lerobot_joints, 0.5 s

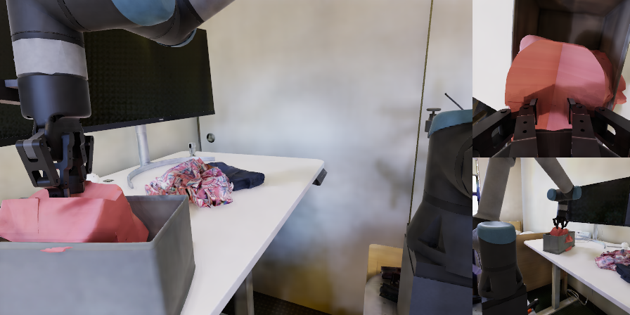R joints -164 -73 101 -116 -84 -15, 498 306 157, -6 10 -99, 50 -86 -11, 30. Camera 144 518 284, 43 -87 -23, -90 -43 -5
{"j1.pos": -164.5, "j2.pos": -73.2, "j3.pos": 101.0, "j4.pos": -116.2, "j5.pos": -83.6, "j6.pos": -14.5, "grip.pos": 35}

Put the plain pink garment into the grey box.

{"j1.pos": -165.5, "j2.pos": -72.5, "j3.pos": 101.5, "j4.pos": -116.6, "j5.pos": -81.5, "j6.pos": -15.7, "grip.pos": 0}
